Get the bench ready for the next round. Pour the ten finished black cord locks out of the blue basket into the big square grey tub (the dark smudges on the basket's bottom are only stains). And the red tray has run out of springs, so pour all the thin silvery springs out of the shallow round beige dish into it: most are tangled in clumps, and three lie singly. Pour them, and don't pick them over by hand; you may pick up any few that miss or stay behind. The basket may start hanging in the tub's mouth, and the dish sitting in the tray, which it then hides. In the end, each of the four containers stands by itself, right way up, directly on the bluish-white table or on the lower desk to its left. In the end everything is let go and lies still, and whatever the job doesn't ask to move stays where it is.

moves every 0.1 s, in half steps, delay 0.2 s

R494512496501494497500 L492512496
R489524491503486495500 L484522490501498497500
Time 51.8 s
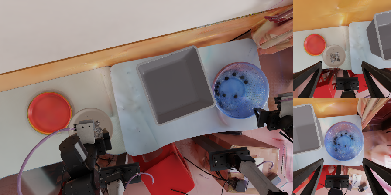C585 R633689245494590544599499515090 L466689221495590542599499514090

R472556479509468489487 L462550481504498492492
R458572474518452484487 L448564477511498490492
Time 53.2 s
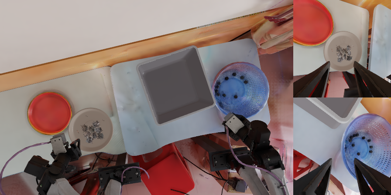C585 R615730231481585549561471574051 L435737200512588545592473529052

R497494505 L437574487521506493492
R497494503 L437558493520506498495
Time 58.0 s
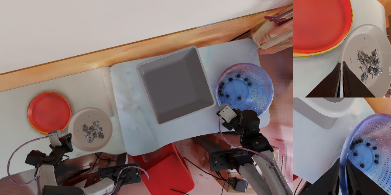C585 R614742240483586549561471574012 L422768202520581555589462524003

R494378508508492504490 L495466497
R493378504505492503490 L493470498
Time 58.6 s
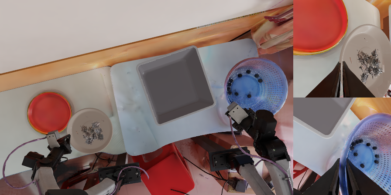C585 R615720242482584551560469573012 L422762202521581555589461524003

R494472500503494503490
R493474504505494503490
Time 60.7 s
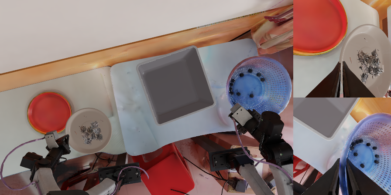C585 R614713242479583551559469575012 L421760202519581555590463524003

R403452493496502499490 L407506478499482496497
R392454491493506498490 L395506475498478492497
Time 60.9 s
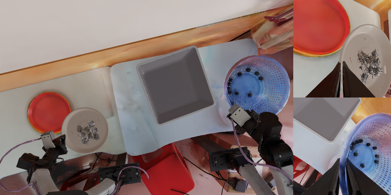C585 R609710242477582552557468576012 L416758202516581556590465525003

R381476490491510499490 L386500474496476493497
R379494489491514499490 L385498474496476495497
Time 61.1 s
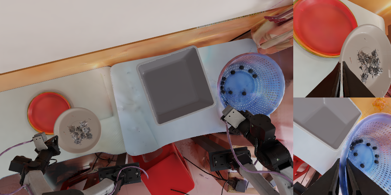C585 R599704242474581552554467578012 L406758201512581557590467529003

R377508491491518499490 L386496474494474496497
R377506496492518501490 L390496472494474496497
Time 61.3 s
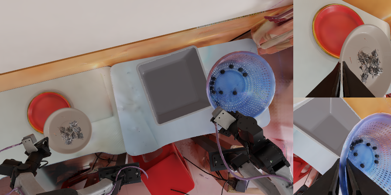C585 R586700241471581551552469580012 L395756199506581558589469534003

R374496499495518504490 L388492473491472499497
R374488499498516507490 L388488473490472501497
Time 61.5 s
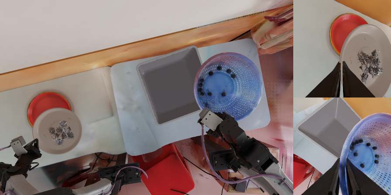C585 R574700239470582549552471581012 L383754197500582558588472539003

R372484499497514509490 L389478475486472509497
R371486497497514511490 L387470475483470514497
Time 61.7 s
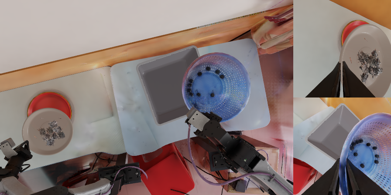C585 R562699239468582548553474581012 L373752196495583556586475545003

R371484497496512514490 L397458481478470522497
R370484496495510516490 L402450483474470529497
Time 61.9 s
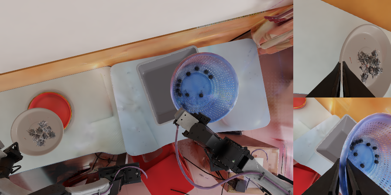C585 R549696239464580548554477581012 L363748194486583553584481550003

R368476496495508523490 L430444493469474535497
R368472494494508527490 L447438506465478543497
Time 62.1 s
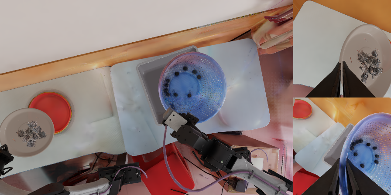C585 R537693238459578547556481580012 L354742193476584548582491557003

R372466493491506537490 L481428521463484550497
R369458492488504548490 L500400527465488560497
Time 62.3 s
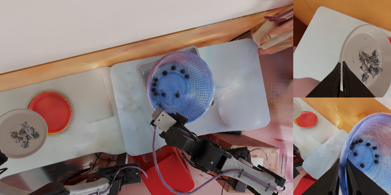C585 R526689238453575547558485580012 L350740192468586540579501561003

R391456495485502559490 L512382532465490568497
R409452498485500566490 L511378534465490574497
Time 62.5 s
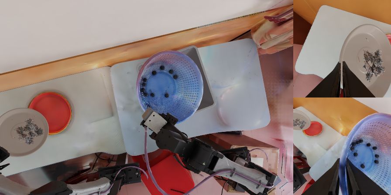C585 R516685238446570547560493580012 L352738194462588530578512561003

R444456501487500571490 L514392536468490576497
R476452504488500575490 L515404535467490574497
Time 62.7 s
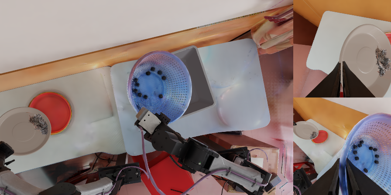C585 R508682238436563545560504580012 L357731198452585523577527558003

R514438506490500581490 L517414532470490571497
R537414516495502588490 L517412532471490568497
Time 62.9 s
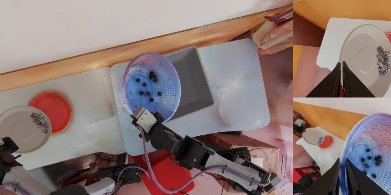C585 R504684237429557541559515580012 L362726202441579516573543554003

R557410515495500590490 L516412531475490567497
R568422510497498589490 L518410530479488566497
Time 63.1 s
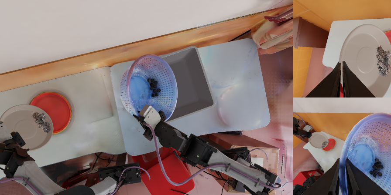C585 R507684239422547541557527577012 L367724207433573511568555548003

R582434505497496587490 L522414529481488565497
R589440503496494585490 L526416529483488564497
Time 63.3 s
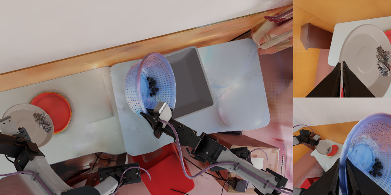C585 R514681241416533543553539575012 L371722210426566507563566541003

R595440501497492583490 L533420531483488564497
R598438498500492578490 L540420533485486564497
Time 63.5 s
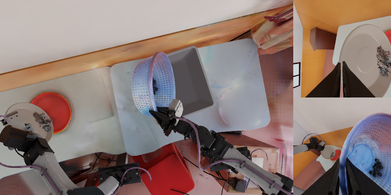C585 R522680243412519544547549573012 L375720214419559504556575535003

R602434497501492575490 L545422534487486563497
R605434493505492574490 L548424533489484563497
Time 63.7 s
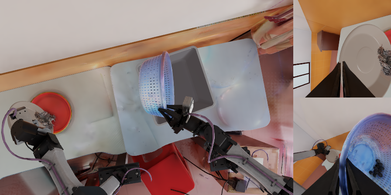C585 R530681245411506545539559571012 L380719218413550502548583528003

R604440492504492572490 L547428529491484562497
R601450488505492568490 L548434526492484559497
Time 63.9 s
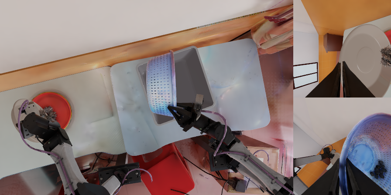C585 R538680247411493546530566569012 L385718223409541500540589521003

R581456482505492555490 L536446514497482549497
R559464481506492544490 L525462505500482538497
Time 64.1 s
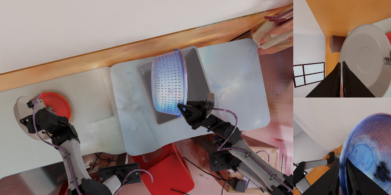C585 R546678248414480547521570568012 L390714227404529500529594516003

R530476482505492528490 L510474491502482527497
R515492487501492516490 L501478485506484517497
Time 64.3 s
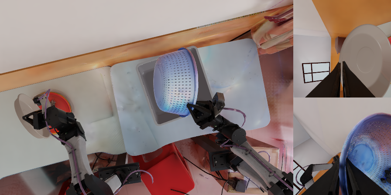C585 R553675249417469547512572569012 L394711230402519500519597512003

R506502492499494509490 L499486484508486512497
R503512495 L500492485507488510497
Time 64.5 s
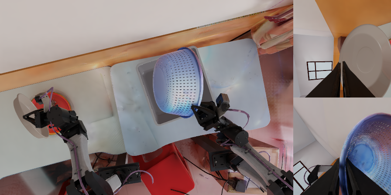C585 R555672247419462544505571570012 L394710231401514498514598511003

R500520500 L500494487507490508497
R499524503 L501496489507490508497
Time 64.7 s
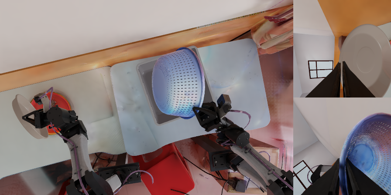C585 R555670246419459542502570572012 L394709230401513497513599511003

R499522503 L501500491506492506497
R500514500 L501500496506494504497
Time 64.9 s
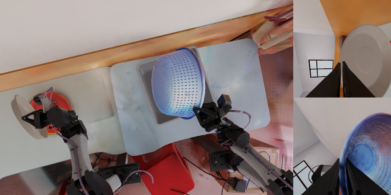C585 R556671246419459542501570571012 L394708230401512495511599512003

L501498497505498503497
L500494500
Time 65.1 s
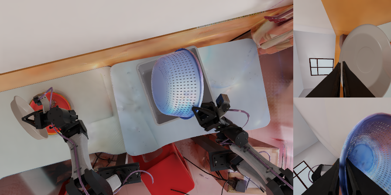C585 R555673246419460543502572570012 L394709229401511493510599513003

hold
hold
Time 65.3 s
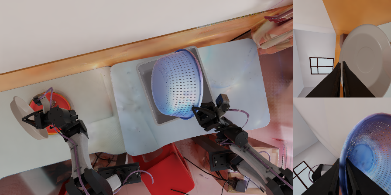C585 R555673246419460543502572570012 L394709229401510492509599514003

hold
hold
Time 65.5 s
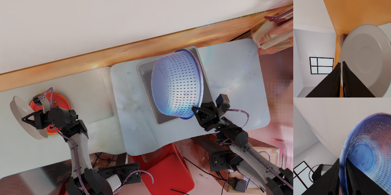C585 R555673246419460543502572570012 L394709229401510492508599515003

R498498501501502496490 L498498501
R494496500501502491490 L497498499503502497497
R487494498504502480490 L494496496508502491497
R482488495507502468490 L489492491510502486497
R481482493510502459490 L486486488514504479497
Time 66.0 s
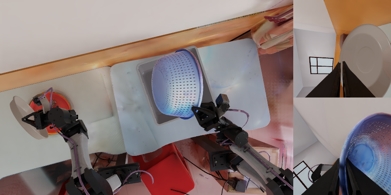C585 R555674247418462544504572569012 L394709229401510492509598516003

R480482492509500451490 L479474481521504474497
R487494492508500445490 L482474476526506469497
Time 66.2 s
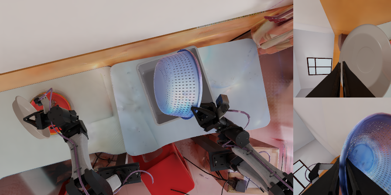C585 R555673246416467544509571570012 L394711228401514493513598516003

R493508492504500440490 L486486471528508464497
R504516492503500436490 L497506465531510454497
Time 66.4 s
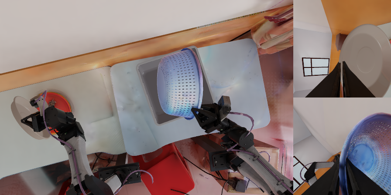C585 R554669245414473543516567573012 L392709227402520494518596522003

R513518489503500436490 L504520461533512445497
R530516488503500436490 L516528459533514441497
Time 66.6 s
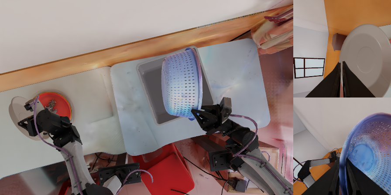C585 R554668244411483543524563574012 L391708224404528497526592528003

R539516483503500436490 L526532458537516440497
R554524478502500434490 L542536459537518438497
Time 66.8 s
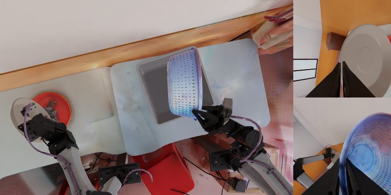C585 R555667244410495544534558574012 L390710220408540501538586535003

R563532473501498432490 L551538463537520438497
R581542470502498428490 L564558465534522436497
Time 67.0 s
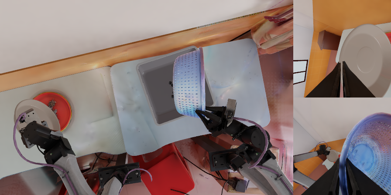C585 R558667244411507546542551575012 L391712216415552507550577541003

R592546466501496426490 L575578465534524435497
R608568463501496424490 L583598469529524434497
